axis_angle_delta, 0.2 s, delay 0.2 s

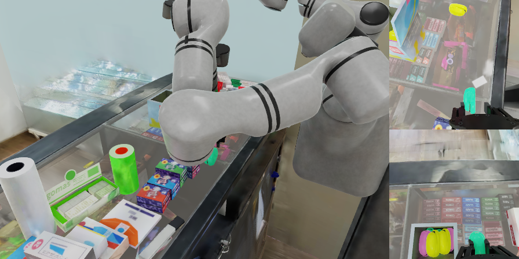R 479 -76 131, 35 0 -94, -1 -100 0, 21. L 272 140 72, 7 -33 -94, -97 -23 0, 41. Camera 9 683 463, 42 -75 -51, -87 -49 0

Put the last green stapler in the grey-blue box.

right position: 0.0 0.0 0.0; rotation: -0.04 0.73 -0.69 0.1; gripper: 1.0
left position: 0.0 0.0 -0.9; rotation: 0.01 -0.02 -1.00 1.5; gripper: 4.2
